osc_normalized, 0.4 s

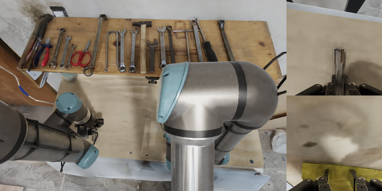R 520 -175 20, 60 -13 -79, 21 98 -1, 42. L 401 235 19, 0 0 -100, -16 99 0, 14. Camera 171 -71 893, 43 8 -90, 9 -100 -5

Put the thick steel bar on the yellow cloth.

[-0.452, 0.126, -0.004, 0.021, 0.279, 0.196, 0.04, 0.000, -0.007, 0.221, 0.000, 0.000, 0.000, 0.99]
